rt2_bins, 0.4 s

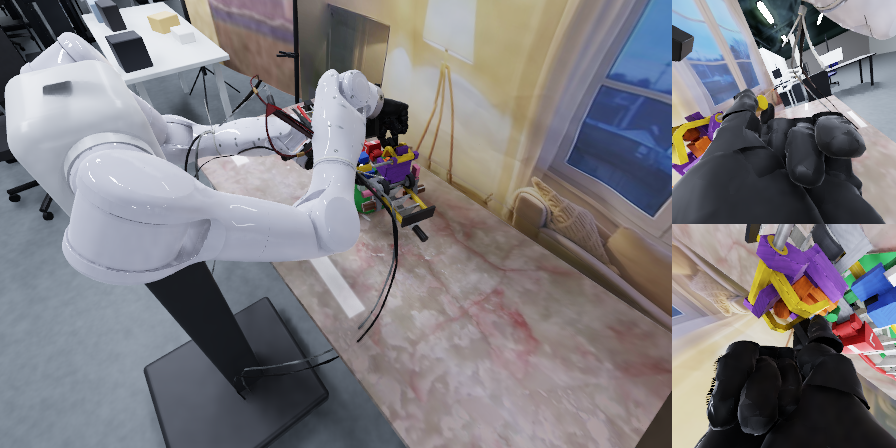R 599 -32 266, 2 6 -100, -97 23 -1, 9, tips -7 -140 175, -8 -162 177, -18 -134 104, -4 -136 98, 14 -135 95. L 460 -80 268, 59 -63 51, -15 -70 -70, 13, tips 17 142 191, 14 166 179, 1 131 108, 14 131 99, 30 132 94. Camera 39 -550 773, 39 54 -75, 81 -59 0

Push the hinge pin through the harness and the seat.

0 128 128 128 128 128 128 255 128 128 128 128 128 128 128 128 128 128 128 128 128 128 128 146 124 128 127 129 128 255 128 128 128 128 128 128 128 128 128 128 128 128 128 128 128
